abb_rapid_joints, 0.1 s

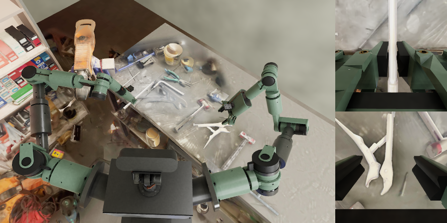R joints 149 -46 -94 -101 99 129 -34, 367 -344 94, -5 35 -94, 99 16 0, 65. L joints -8 58 -10 -115 -83 79 -61, 458 149 85, 27 -21 -94, -62 -78 0, 11. Camera -161 -46 1072, 49 0 -87, 3 -100 2
T_ROB_R: MoveAbsJ [149.3,-46.2,-93.6,-100.9,98.8,129.5,-33.9], vmax, fine, tool0;
T_ROB_R: g_MoveTo 65.1;
T_ROB_L: MoveAbsJ [-8.2,58.4,-9.7,-114.5,-82.8,79.2,-61.5], vmax, fine, tool0;
T_ROB_L: g_MoveTo 10.9;

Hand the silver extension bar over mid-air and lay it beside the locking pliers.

T_ROB_R: MoveAbsJ [153.7,-50.1,-96.0,-99.6,96.2,128.7,-27.9], vmax, fine, tool0;
T_ROB_R: g_MoveTo 53.6;
T_ROB_L: MoveAbsJ [-8.7,65.8,-11.9,-107.7,-85.1,78.6,-50.6], vmax, fine, tool0;
T_ROB_L: g_MoveTo 0.0;
